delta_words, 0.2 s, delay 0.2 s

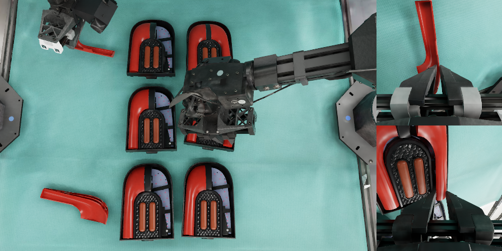R 93 716 139, 36 90 -26, 92 -39 -9, 15. L -268 739 373, -7 97 -24, -27 -25 -93, 4. Camera 791, 1 97 23, 100 -1 0

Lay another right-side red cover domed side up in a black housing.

R down 1 away 1 tipnear 1 close 15 L right 0 tipaway 0 close 4
